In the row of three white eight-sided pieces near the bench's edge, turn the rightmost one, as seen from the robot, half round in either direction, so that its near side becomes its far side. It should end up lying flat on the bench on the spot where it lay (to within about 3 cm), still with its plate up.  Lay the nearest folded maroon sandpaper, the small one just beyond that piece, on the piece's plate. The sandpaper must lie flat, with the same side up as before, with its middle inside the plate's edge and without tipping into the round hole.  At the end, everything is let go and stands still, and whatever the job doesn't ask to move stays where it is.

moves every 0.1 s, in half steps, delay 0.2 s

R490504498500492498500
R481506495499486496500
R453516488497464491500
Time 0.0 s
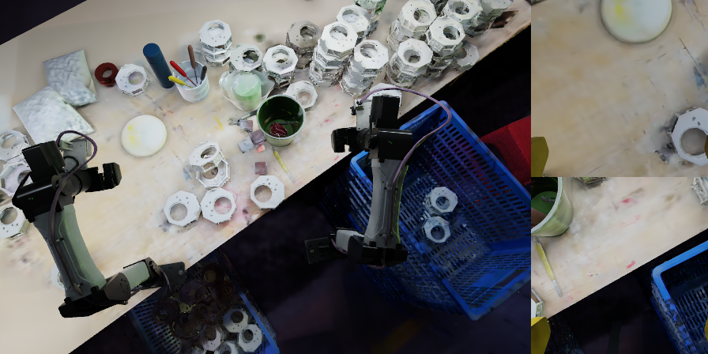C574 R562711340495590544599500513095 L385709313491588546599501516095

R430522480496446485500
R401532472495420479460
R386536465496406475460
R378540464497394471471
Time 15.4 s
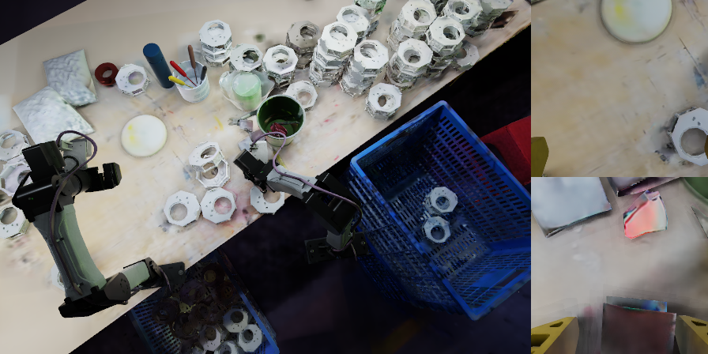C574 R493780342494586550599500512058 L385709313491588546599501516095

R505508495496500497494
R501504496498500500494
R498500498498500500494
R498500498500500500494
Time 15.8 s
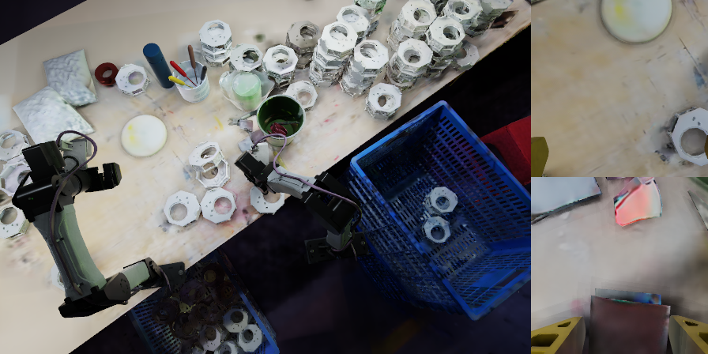C574 R494782341496587549599498512050 L385709313491588546599501516095

R498500498500500500494
R498500498500500500494
R500500498500500500494
R500500500500500500494
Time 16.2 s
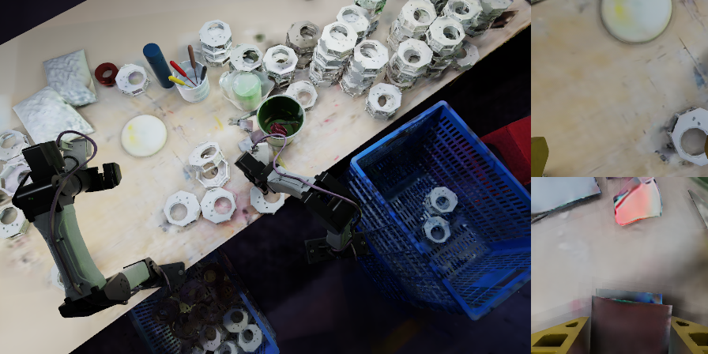C574 R494782341496587549599498512041 L385709313491588546599501516095

R500500500500500500494
R500500500500500500495
R500500500500500500495
R500490500500500500507
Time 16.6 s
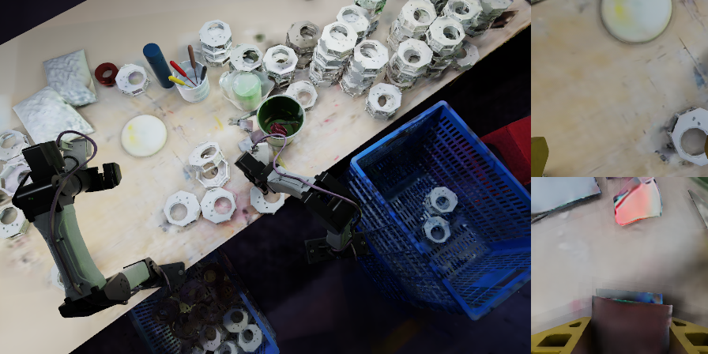C574 R494782341496587549599498512039 L385709313491588546599501516095

R500480500
R500456500
R500430500
R498404502
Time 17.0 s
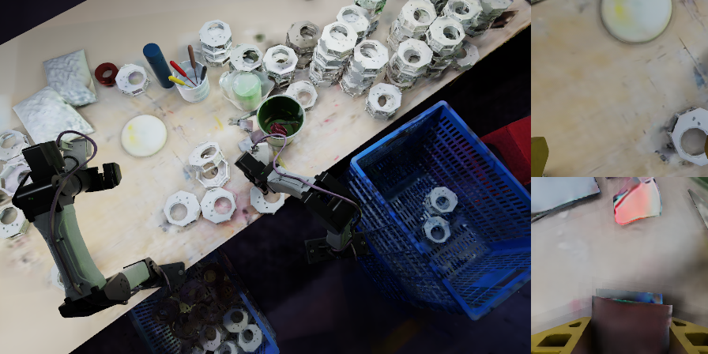C574 R495782341496588548599498512039 L385709313491588546599501516095

R495388503
R498404502
R502428498
R507458495
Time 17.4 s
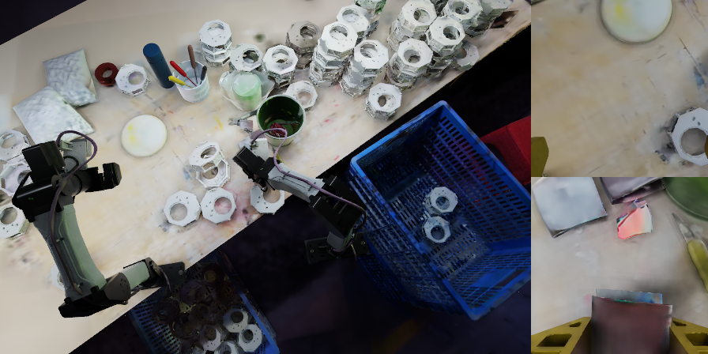C574 R494771341496587548599498512039 L385709313491588546599501516095

R505470497
R500472498
R498470502
R495468505503500507500
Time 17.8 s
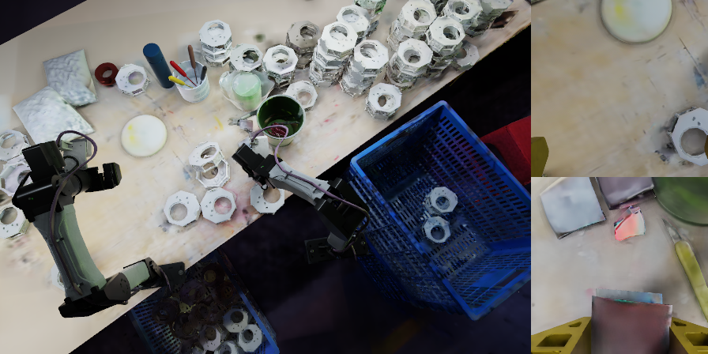C574 R495768340498588547599496512039 L385709313491588546599501516095

R495468505505500507500
R493470505505500507500
R493480503503500505500
R496492501
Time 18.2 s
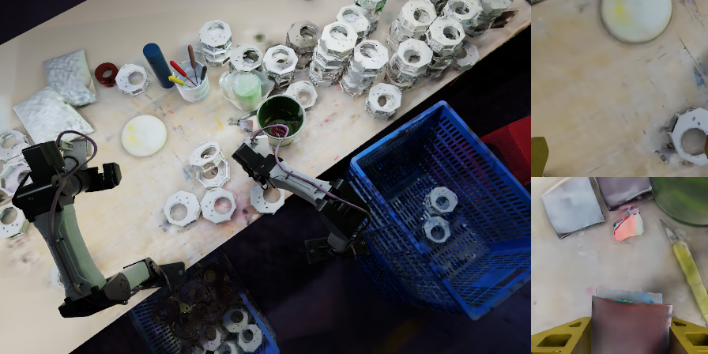C574 R495766341497588548599497512039 L385709313491588546599501516095

hold
R502504498
R502504500
R500504500
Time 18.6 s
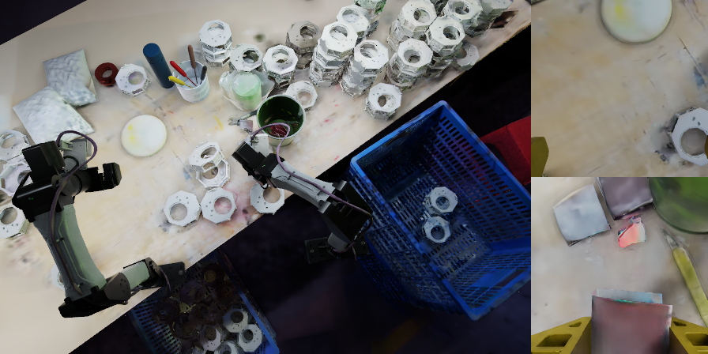C574 R494763341496587549599499512039 L385709313491588546599501516095

R500504500
R500504500
R500504500
R500504500
R500504500
hold
R499502484
R497500467
R497494429
R499490396
R504482377
R510478376502506498500
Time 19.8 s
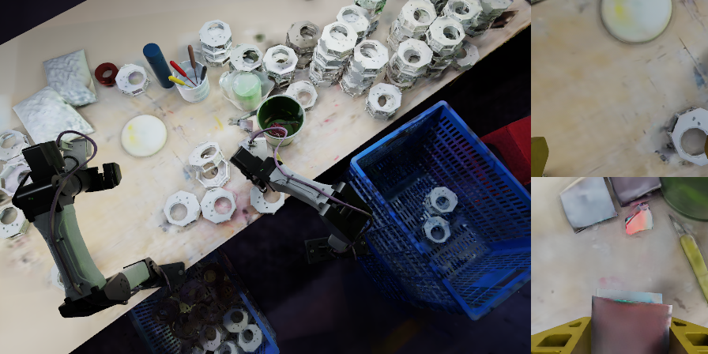C574 R492764335495588548599499513039 L385709313491588546599501516095

R517508393502510498500
R523540410503512496500
R526562450503512494500
R522564479505512497500
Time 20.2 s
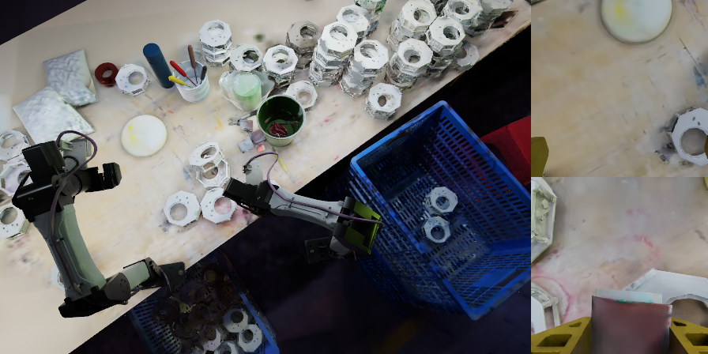C574 R490762315492588547599501516039 L385709313491588546599501516095

R512546502506510499500
R505534507506506499500
R501520506506504499500
R503512507506502499500
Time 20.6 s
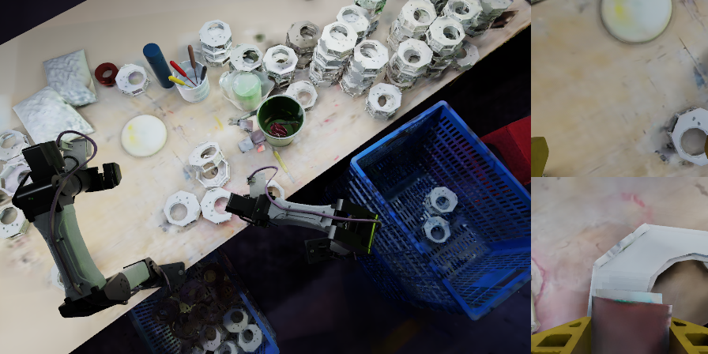C574 R492770310495588546599499512039 L385709313491588546599501516095

R508512503505502497500
R512512504505502495500
R514514502503502494526
R514514502503502494526
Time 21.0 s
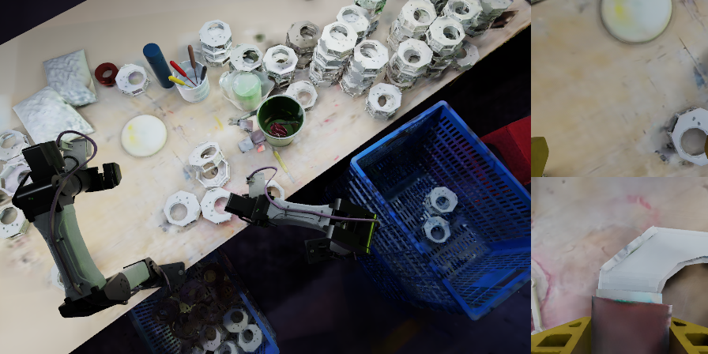C574 R491770310494588547599501512039 L385709313491588546599501516095

R512512502503500494516
R506506501
hold
hold
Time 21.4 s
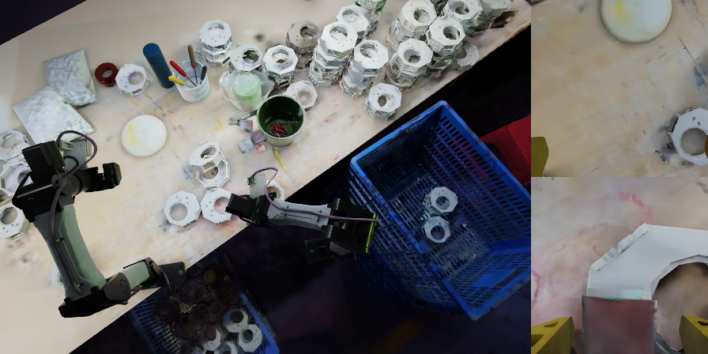C574 R493772311496588548599499511064 L385709313491588546599501516095

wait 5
R500490500
R500478500
R502446498500500500530
R503414496500500502530
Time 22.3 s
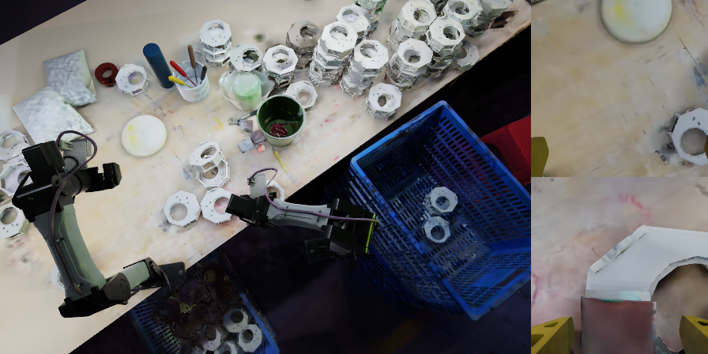C574 R493772311496587549599498511064 L385709313491588546599501516095

R514392490501500504516
R529384482
R540410480
R539436482
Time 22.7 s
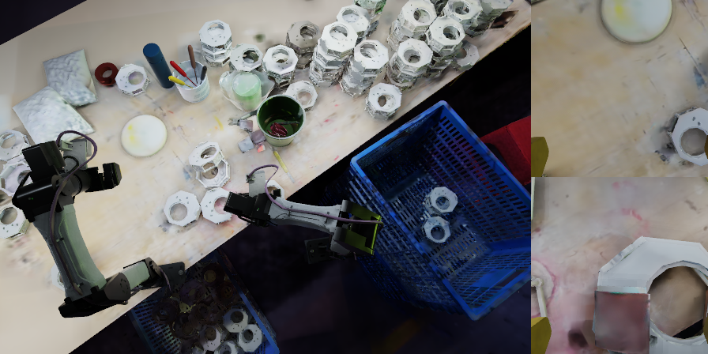C574 R492762310495587549599499512093 L385709313491588546599501516095

R530464489
R519478493
R509480497
R504478499
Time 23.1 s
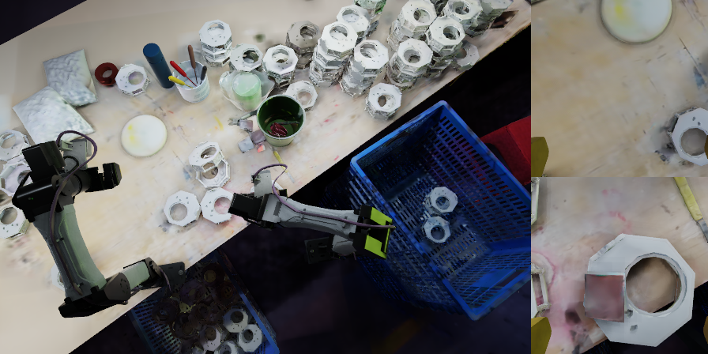C574 R497755308496587549599498512093 L385709313491588546599501516095

R502478500
R500476500
R498478502
R498484502
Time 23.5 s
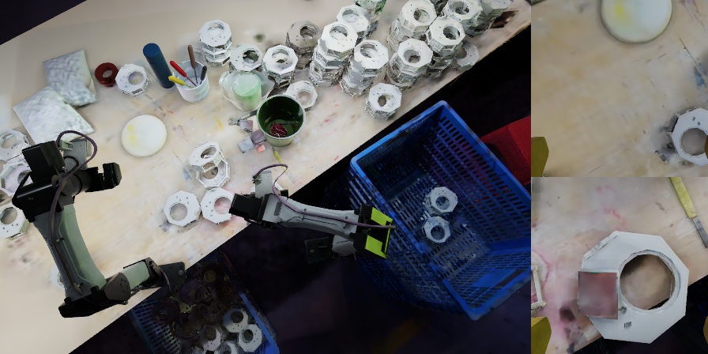C574 R498754307497587548599497512093 L385709313491588546599501516095

R500494500
hold
hold
hold
